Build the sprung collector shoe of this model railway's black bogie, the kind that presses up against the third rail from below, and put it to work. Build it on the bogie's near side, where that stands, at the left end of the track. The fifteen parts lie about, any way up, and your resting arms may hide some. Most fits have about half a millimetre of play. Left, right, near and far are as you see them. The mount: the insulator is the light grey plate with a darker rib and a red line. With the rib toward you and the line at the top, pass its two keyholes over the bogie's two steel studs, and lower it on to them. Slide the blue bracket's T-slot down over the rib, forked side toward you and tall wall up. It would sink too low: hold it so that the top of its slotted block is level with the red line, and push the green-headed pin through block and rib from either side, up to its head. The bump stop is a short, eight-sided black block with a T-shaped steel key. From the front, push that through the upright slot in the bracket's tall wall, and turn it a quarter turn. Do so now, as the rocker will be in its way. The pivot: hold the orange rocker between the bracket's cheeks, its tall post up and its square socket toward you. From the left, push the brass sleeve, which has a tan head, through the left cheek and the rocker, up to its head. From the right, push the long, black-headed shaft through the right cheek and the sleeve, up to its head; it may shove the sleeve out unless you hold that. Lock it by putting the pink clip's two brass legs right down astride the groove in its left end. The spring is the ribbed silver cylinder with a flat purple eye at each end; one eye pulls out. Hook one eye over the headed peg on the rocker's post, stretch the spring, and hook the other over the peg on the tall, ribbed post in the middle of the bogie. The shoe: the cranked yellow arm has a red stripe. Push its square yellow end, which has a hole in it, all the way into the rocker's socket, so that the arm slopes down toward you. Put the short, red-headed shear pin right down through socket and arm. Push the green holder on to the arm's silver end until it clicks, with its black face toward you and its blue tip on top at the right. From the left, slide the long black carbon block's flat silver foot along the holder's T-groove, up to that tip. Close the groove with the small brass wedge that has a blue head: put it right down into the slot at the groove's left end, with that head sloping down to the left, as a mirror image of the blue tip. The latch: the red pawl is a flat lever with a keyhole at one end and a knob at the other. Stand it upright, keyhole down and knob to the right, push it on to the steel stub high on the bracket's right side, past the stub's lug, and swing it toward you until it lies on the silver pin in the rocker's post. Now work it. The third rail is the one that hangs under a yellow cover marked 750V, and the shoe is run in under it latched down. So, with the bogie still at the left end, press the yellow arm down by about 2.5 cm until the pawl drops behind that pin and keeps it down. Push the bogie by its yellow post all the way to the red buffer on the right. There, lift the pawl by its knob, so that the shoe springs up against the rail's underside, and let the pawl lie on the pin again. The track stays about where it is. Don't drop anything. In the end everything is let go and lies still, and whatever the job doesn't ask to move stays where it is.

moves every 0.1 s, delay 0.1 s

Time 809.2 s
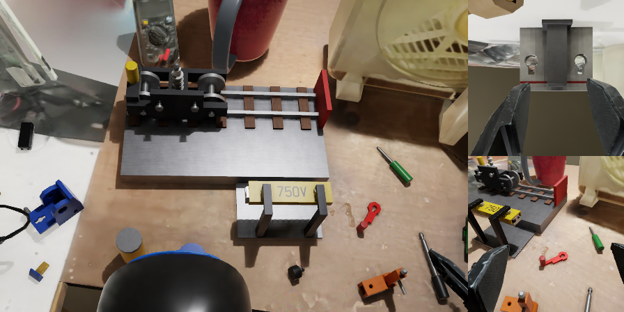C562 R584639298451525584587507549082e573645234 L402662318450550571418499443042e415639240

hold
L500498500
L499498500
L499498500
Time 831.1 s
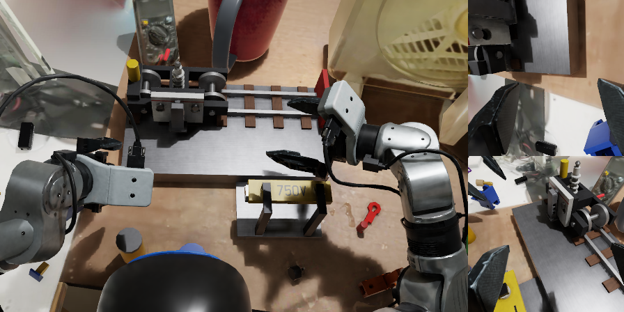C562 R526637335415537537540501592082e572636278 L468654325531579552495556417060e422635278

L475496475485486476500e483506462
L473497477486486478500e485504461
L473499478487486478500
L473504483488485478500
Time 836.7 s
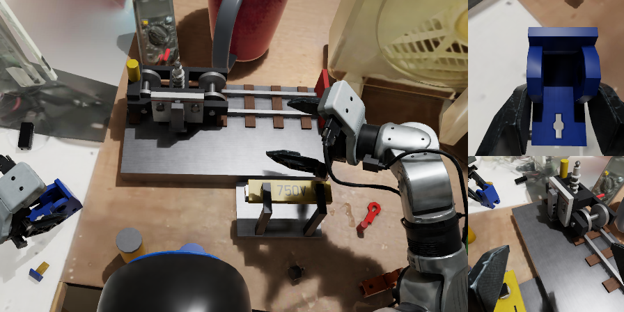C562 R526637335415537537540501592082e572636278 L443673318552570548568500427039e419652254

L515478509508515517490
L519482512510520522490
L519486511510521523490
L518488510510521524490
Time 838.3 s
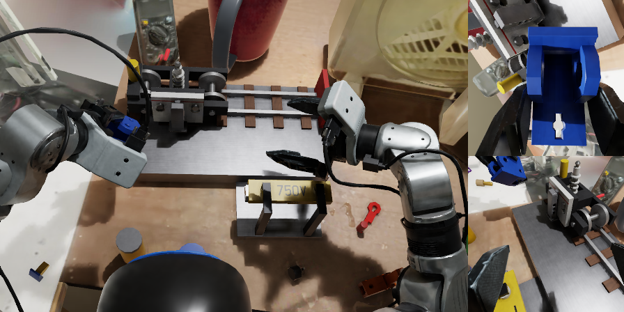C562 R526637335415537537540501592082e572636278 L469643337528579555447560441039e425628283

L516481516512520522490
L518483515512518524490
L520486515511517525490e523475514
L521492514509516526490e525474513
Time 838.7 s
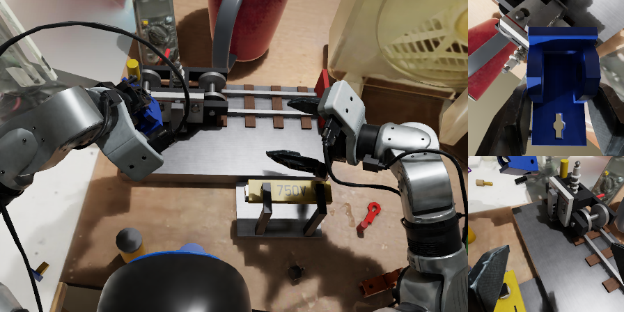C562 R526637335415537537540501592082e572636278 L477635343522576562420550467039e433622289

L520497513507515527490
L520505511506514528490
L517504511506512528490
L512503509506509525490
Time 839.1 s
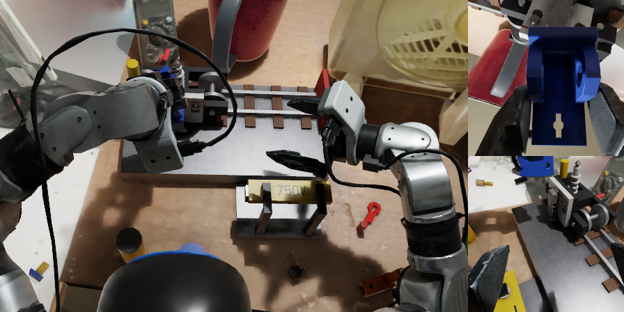C562 R526637335415537537540501592082e572636278 L487633346511574567403523490039e443614294

L508502508505506522490e523483502
L501502505503503513490e512487499
L498502503501500506490
L497504501
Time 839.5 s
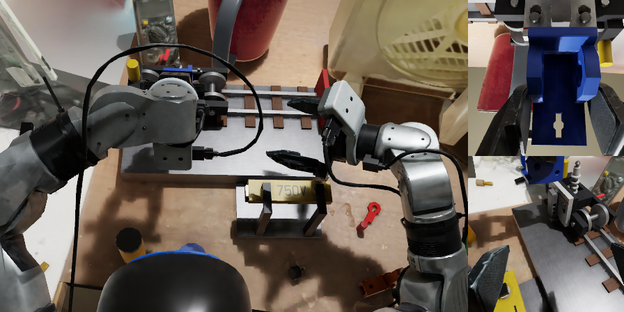C562 R526637335415537537540501592082e572636278 L490634348500571571400501500039e450609295

hold
hold
hold
L500504501
L500508502
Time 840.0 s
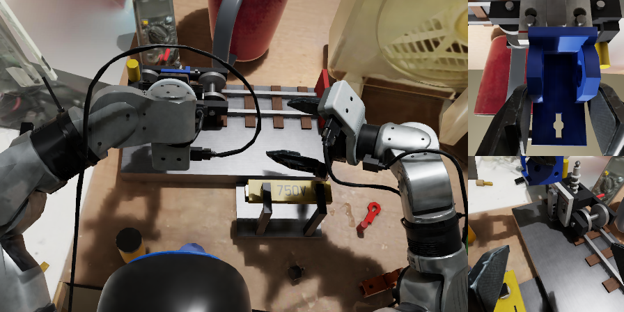C562 R526637335415537537540501592082e572636278 L490634349499571571400500499039e450610295

L500512502
L500513503
L500510502
L500507501e497497498
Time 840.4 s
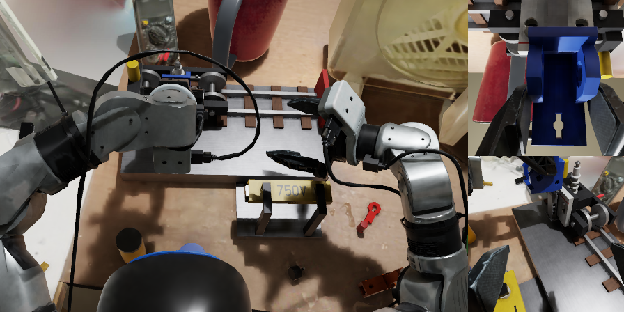C562 R526637335415537537540501592082e572636278 L490638349499571570400500499039e450611295

L500506500e497496497
L499506500
L500505500
L500502500
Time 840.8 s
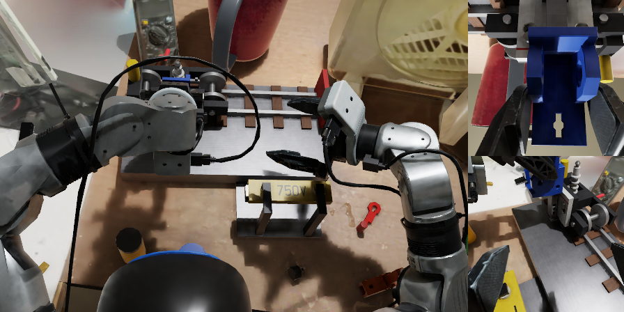C562 R526637335415537537540501592082e572636278 L490640349499571571400500499039e449611295

hold
hold
L500503500500500499490
L500505500
L500506500
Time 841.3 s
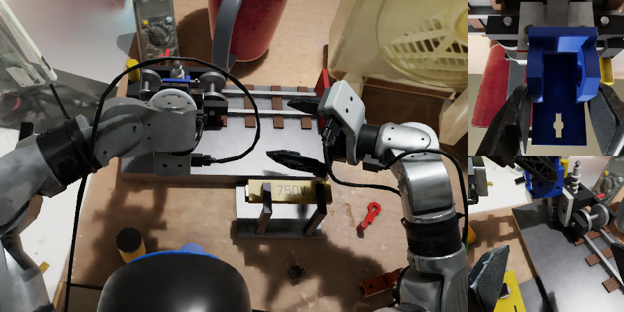C562 R526637335415537537540501592082e572636278 L490641349499571570400500499039e449611295

L499505501
L499506501
L500506501
L500504501
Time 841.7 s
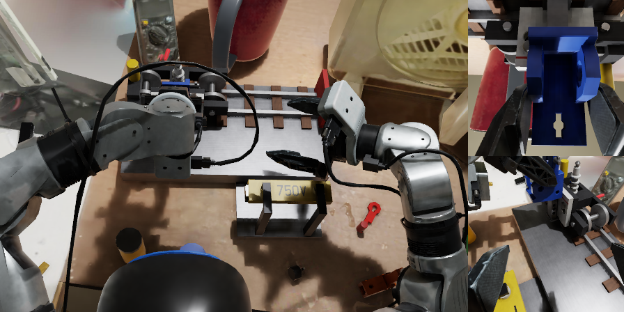C562 R526637335415537537540501592082e572636278 L490643349500571570400501498039e449612295

L500502500
hold
hold
hold
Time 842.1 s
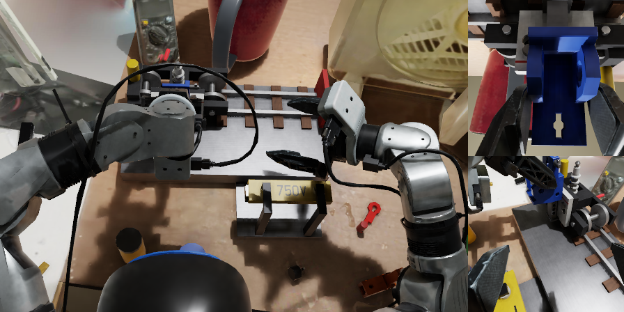C562 R526637335415537537540501592082e572636278 L490644349500571570400501499039e448613296

L501504500
L501509501
L500512501
L500512501501501501490
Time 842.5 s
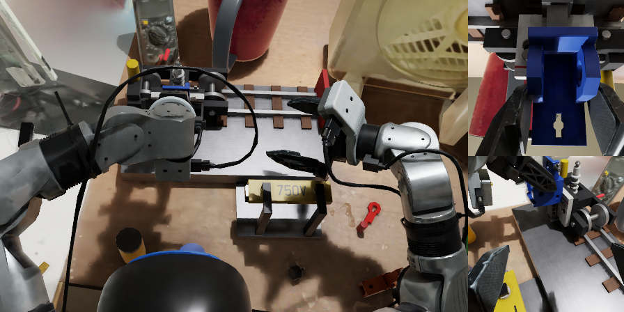C562 R526637335415537537540501592082e572636278 L490646350500571570400501498039e448613296

L501511500
L500511500
L500507501
L500506501
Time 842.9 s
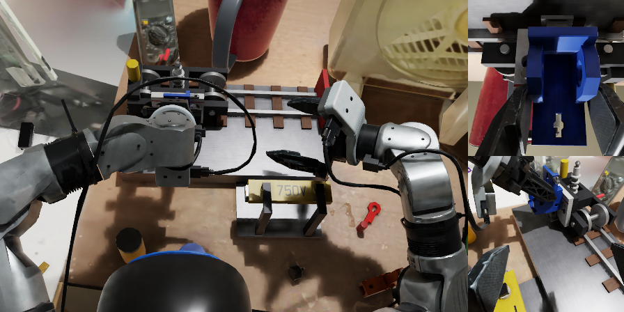C562 R526637335415537537540501592082e572636278 L490650349500571570400500499039e448616296

L500506501
L500508500
L501506500
L501504500
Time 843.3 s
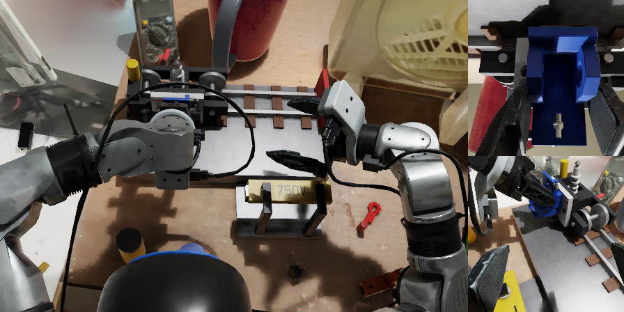C562 R526637335415537537540501592082e572636278 L490653350500571570400500499039e447617297

L501503501
L501504501
L501502501
hold
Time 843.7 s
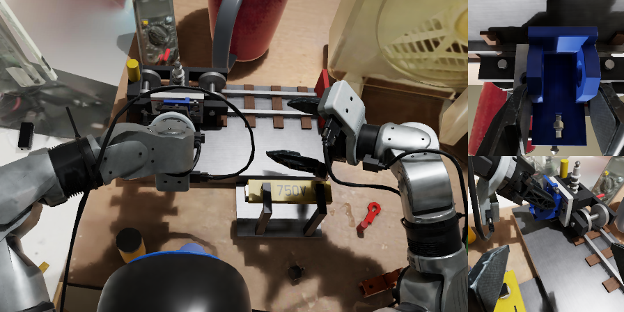C562 R526637335415537537540501592082e572636278 L490654350500571570400500499039e447618297

hold
hold
hold
L501498500
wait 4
R519509501498503498460
R539518501496507497460
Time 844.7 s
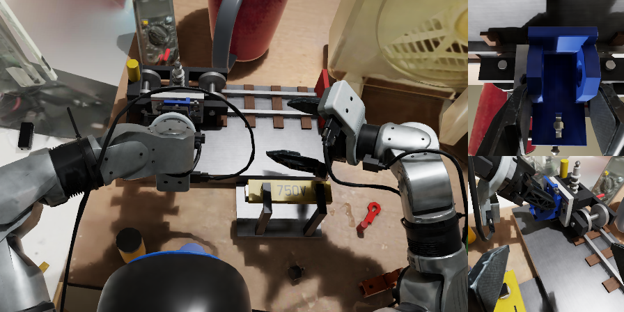C562 R526637335415538537540501592076e573636277 L490654350500571571400500499039e447618297

R555524500495511495469
R560523500495513495489
R561521499496514495500
R562521498496516496500
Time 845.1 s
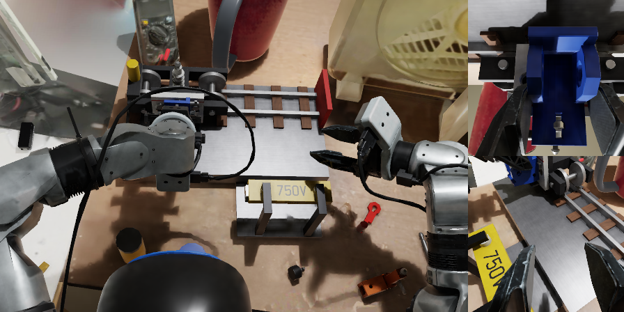C562 R545646335423545545552505585039e576636271 L490654350499571571400500499039e448618297

R562523496497518497500
R561524495497519497500
R560525494498521496500
R560527493499522495500
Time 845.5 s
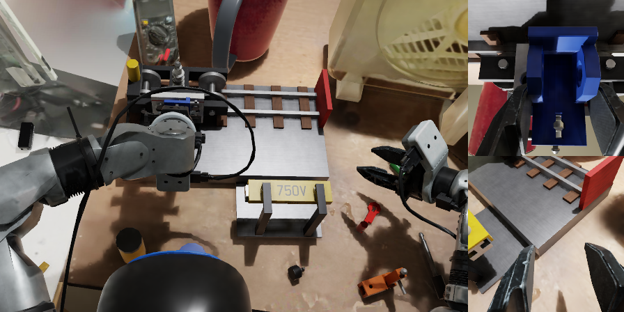C562 R566656333436551557570507571039e577637265 L490654350499571571400500499039e448618297

R557528494499524494500
R555527495500525494500
R544522496500521494500
R534517496500517495500
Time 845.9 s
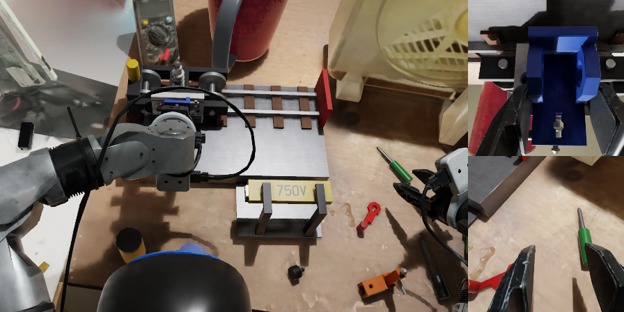C562 R585666331458556571587503549039e578639260 L490654350499571571400500499039e448618297

R519509497500510497500
R509505497500505498500
R503502498
R501502498
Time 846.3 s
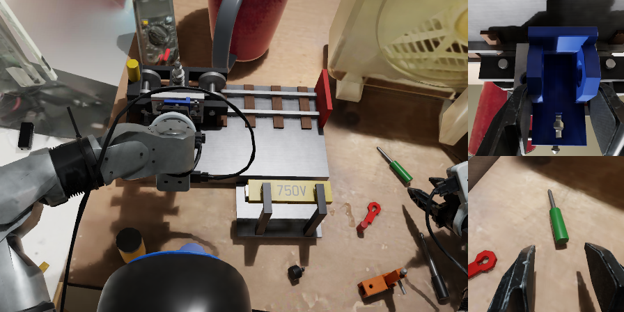C562 R592669330469557576592499538039e578641258 L490654350499571571400500499039e448618297

R501502498
R501502498
R501502498
R501502498
R501502498
R501502498
R501502498
R501501499
R500500499
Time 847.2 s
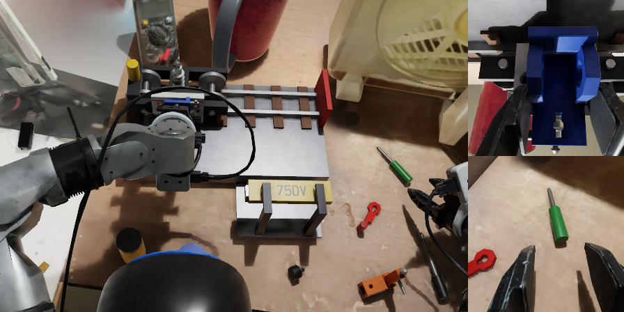C562 R592669330469557576592499538039e578641258 L490654350499571571400500499039e448618297

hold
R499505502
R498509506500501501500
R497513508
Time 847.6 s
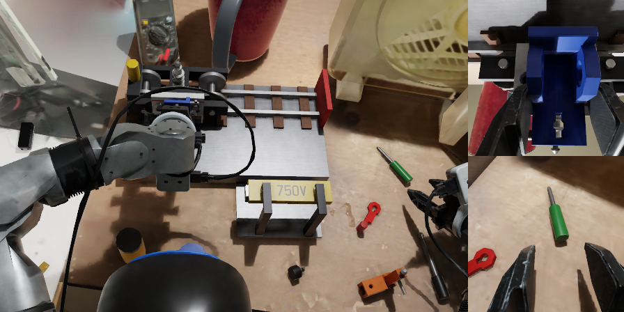C562 R592670330469557576593500538039e578641258 L490654350500571571400500499039e448618297

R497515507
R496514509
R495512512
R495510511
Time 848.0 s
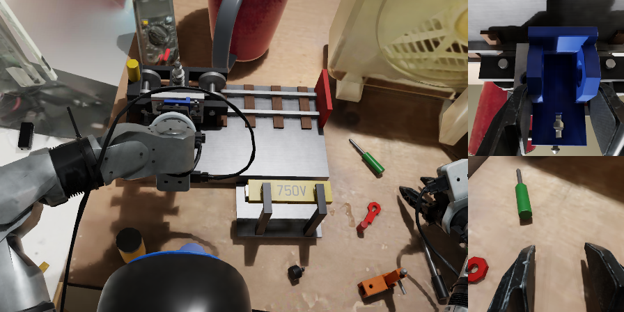C562 R591674333469556577593501537039e576644261 L490654350500571571400500499039e448618297

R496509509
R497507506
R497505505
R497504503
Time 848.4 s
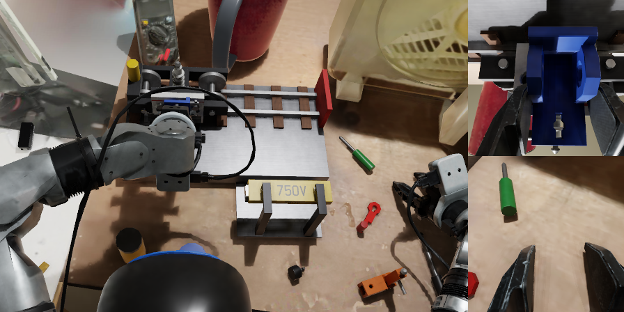C562 R590677336469557576593501537039e575645264 L490654350500571571400500499039e448618297

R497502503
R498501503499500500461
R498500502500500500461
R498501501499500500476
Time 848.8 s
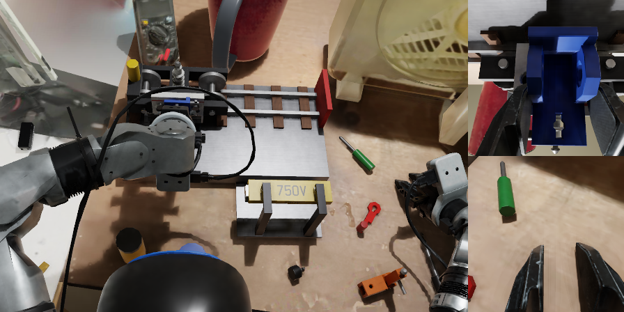C562 R589677337470557576593501536014e575645265 L490654350500571571400500499039e448618297

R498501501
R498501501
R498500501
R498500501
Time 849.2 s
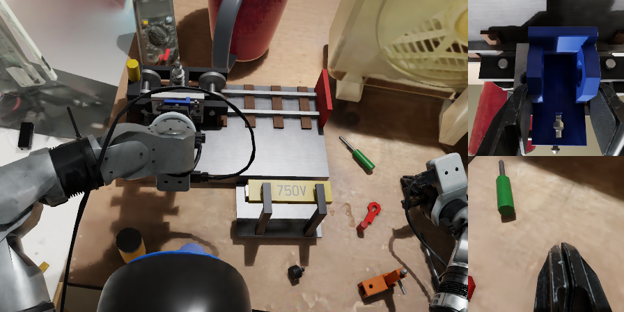C562 R590678337470558576593501536000e575645265 L490654350500571571400500499039e448618297

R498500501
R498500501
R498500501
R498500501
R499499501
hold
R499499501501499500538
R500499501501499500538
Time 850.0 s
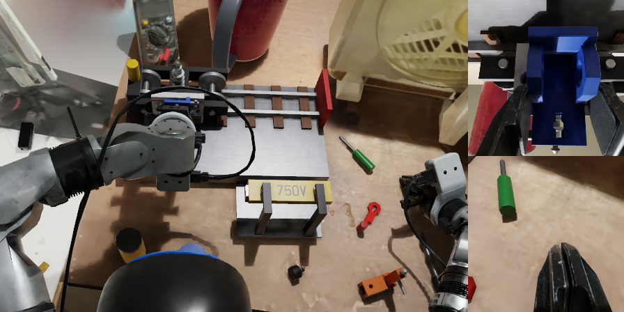C562 R589678337470558576593501536005e575645265 L490654350500571571400500499039e448618297

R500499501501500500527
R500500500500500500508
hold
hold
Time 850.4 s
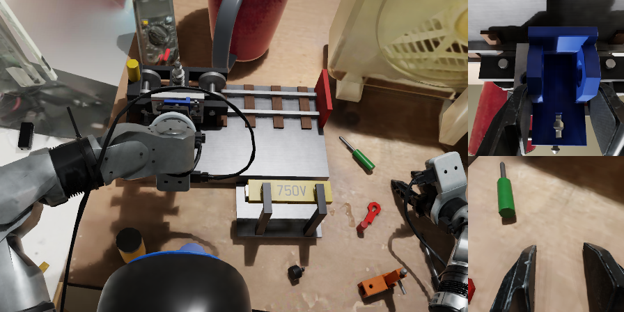C562 R589677337470557576593500537037e575645265 L490654350500571571400500499039e448618297

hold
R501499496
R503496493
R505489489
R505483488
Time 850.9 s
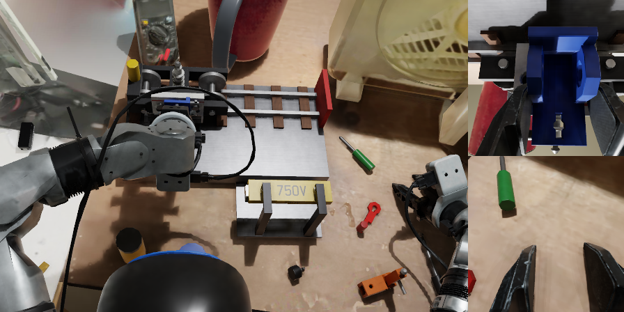C562 R590678335471559575593500536037e576645263 L490654350500571571400500499039e448618297

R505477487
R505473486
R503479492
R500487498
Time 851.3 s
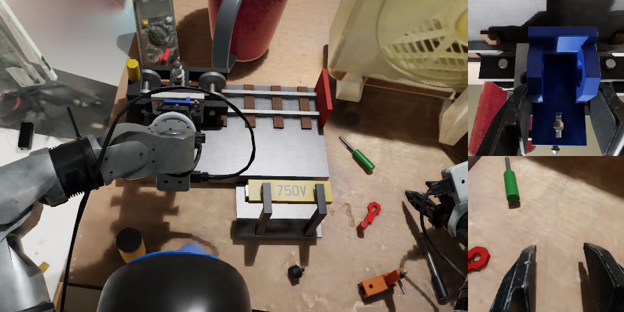C562 R593672330471559575593500536037e577642259 L490654350500571571400500499039e448618297

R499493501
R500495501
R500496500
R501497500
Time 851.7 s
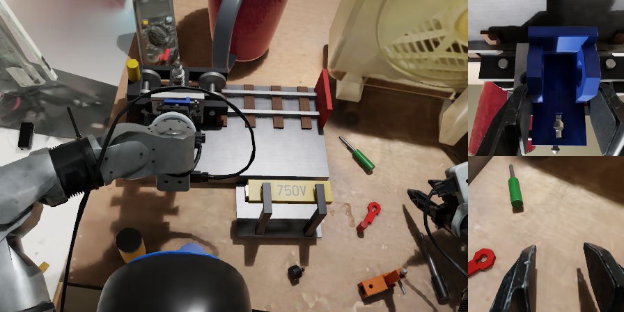C562 R592670330470558576593500537037e578641258 L490654350500571571400500499039e448618297

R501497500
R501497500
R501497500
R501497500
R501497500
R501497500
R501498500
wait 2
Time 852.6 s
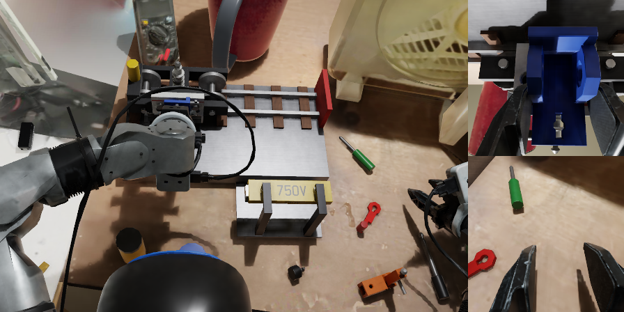C562 R592669330470558576593500536037e578641258 L490654350500571571400500499039e448618297

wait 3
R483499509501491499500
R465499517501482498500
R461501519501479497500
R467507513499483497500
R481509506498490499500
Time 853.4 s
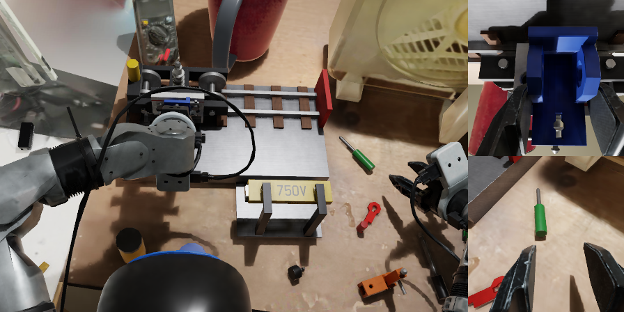C562 R582667336457555572585497553037e577641263 L490654350500571571400500499039e448618297

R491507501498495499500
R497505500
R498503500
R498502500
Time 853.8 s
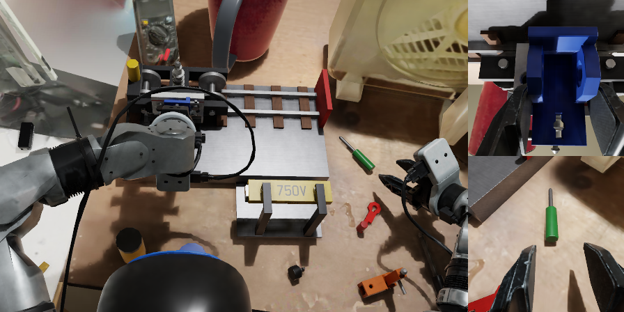C562 R579669336454557568582497557037e576642265 L490654350500571571400500499039e448618297

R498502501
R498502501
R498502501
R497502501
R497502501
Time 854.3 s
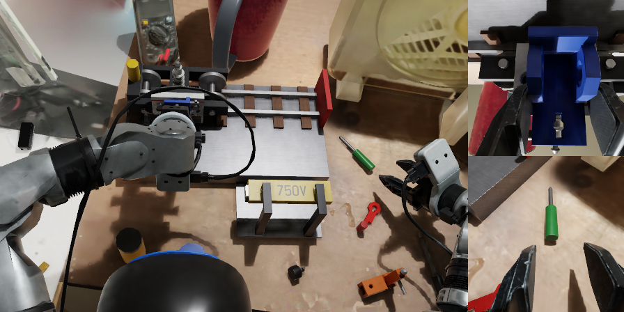C562 R579669336454557568582497558037e576642265 L490654350500571571400500499039e448618297

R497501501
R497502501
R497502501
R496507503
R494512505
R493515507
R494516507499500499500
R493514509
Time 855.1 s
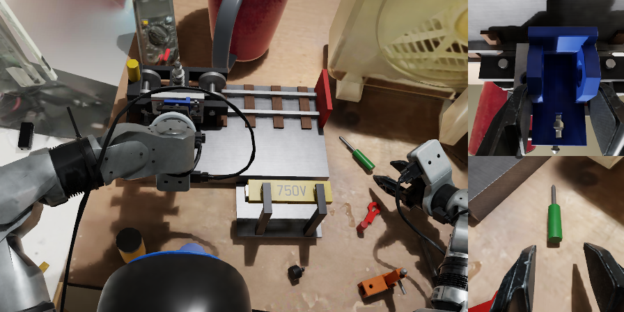C562 R578672338453557568581498558037e575643267 L490654350500571571400500499039e448618297

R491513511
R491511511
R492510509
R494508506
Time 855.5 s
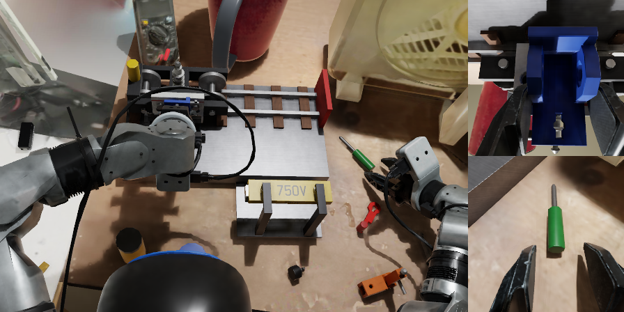C562 R576675341454557568582498558037e574645269 L490654350500571571400500499039e448618297

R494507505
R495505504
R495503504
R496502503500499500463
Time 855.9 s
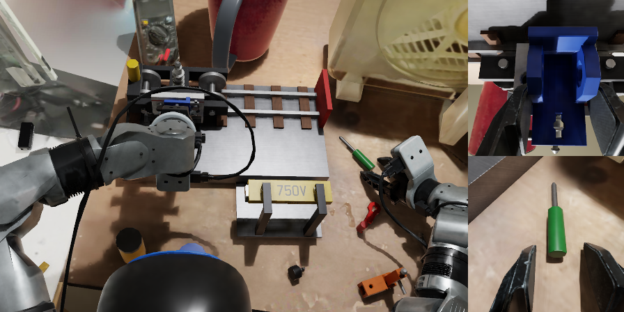C562 R575677342454558567582498557037e573646270 L490654350500571571400500499039e448618297

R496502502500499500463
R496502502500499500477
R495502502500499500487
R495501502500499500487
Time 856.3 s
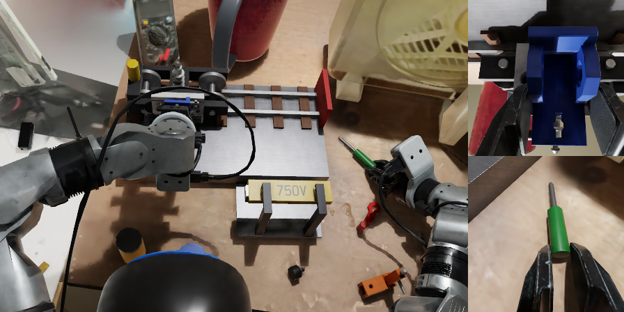C562 R575677342454558568582498557014e573646271 L490654350500571571400500499039e448618297

R495501502500499500487
R495502501
R496502501
R496502501
